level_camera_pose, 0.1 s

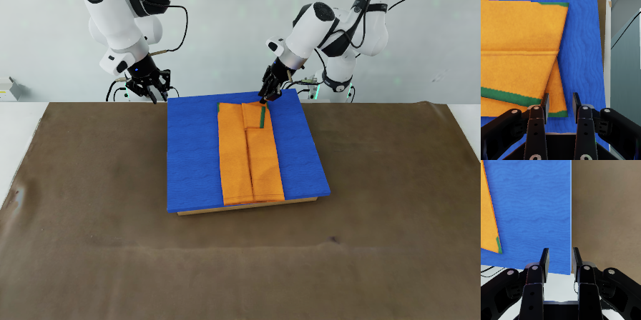R -237 683 707, 21 98 3, -97 21 -9, 32. L 93 764 803, -42 91 -2, -10 -2 100, 34. Camera 884, 2 82 57, 100 -2 0
R441671427521598503403521491032 L523691451458591498490498600034

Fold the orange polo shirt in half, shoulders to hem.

R441671427521598503403521490032 L523694452458591497490499600033
